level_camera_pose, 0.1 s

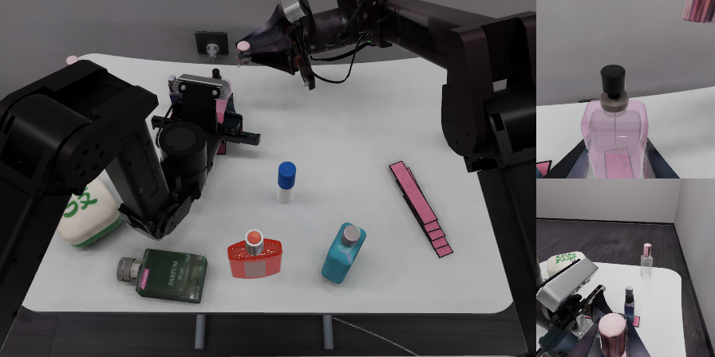R -29 552 494, -97 12 -19, -19 1 98, 18. L -77 653 482, 21 18 96, 98 0 -21, 39. Camera 691, 1 89 45, 100 -1 0
R493638374403512481481501598018 L481663370521518596598500479039

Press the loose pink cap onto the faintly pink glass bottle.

R491638374402513482482501598006 L481663370520518596598500479027
